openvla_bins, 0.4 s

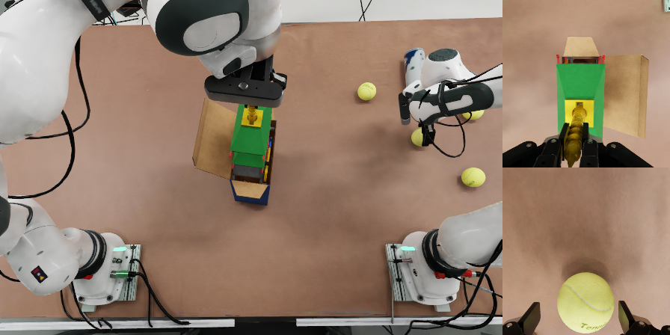R 628 -115 1091, 30 55 78, 16 -83 53, 88. L 1 -140 631, 1 35 94, -99 -14 6, 19. Camera 1039, -1 -35 -94

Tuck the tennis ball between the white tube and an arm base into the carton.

130 131 132 128 128 128 254 128 128 128 128 128 128 0
